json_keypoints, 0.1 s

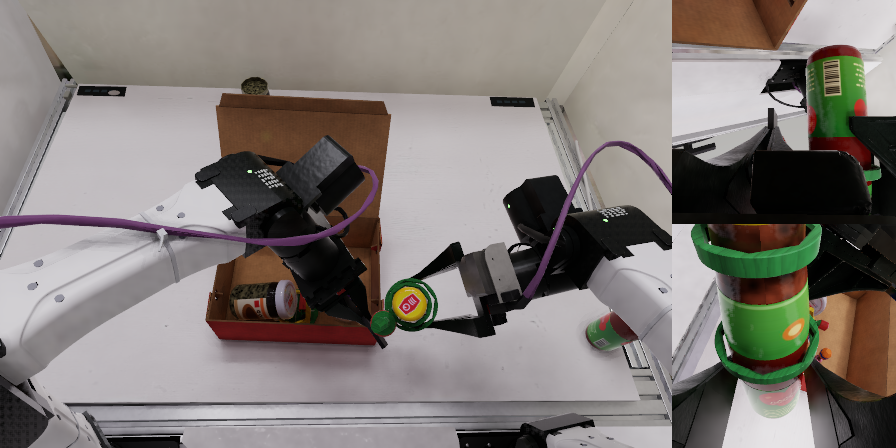R 177 -117 200, -16 94 -29, 94 24 26, 52. L 171 -52 181, -15 -49 -86, 48 -79 38, 5. Camera -1 5 702, 51 -4 -86, -2 -100 4
{"right": {"points": [195.5, -230.6, 234.2, 143.1, -125.7, 190.2, 210.1, -108.8, 209.1]}, "left": {"points": [189.1, 7.7, 284.0, 177.1, -61.5, 185.9, 165.2, -41.7, 176.5]}}

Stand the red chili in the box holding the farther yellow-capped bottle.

{"right": {"points": [195.5, -230.6, 234.1, 162.3, -120.8, 195.5, 190.9, -113.6, 203.6]}, "left": {"points": [190.0, 7.4, 282.1, 177.0, -59.7, 183.0, 167.4, -43.9, 175.5]}}
